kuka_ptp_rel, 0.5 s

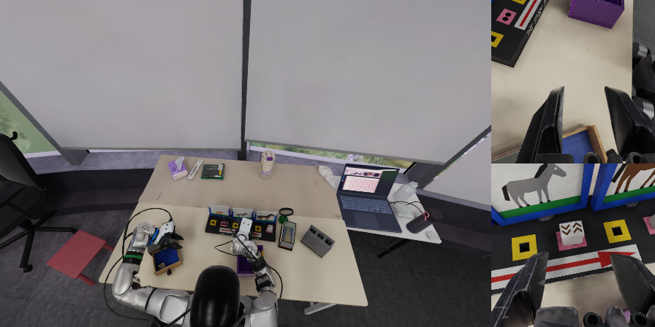R joints -43 -13 22 -8 82 48 -91, 354 -59 77, 71 -15 -69, -22 -98 -2, 54. L joints -26 82 -12 12 -44 16 -91, 237 221 149, 3 -79 -61, -95 -21 23, 35. Camera -56 -62 1019, 67 3 -74, 8 -100 3

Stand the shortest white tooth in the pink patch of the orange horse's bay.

R: PTP_REL {A1 0.54, A2 1.81, A3 -1.47, A4 -0.14, A5 -1.63, A6 1.78, A7 -0.04}
R: GRIP(55.2)
L: PTP_REL {A1 -21.93, A2 5.32, A3 -24.29, A4 -21.16, A5 23.80, A6 32.38, A7 1.00}
L: GRIP(26.4)
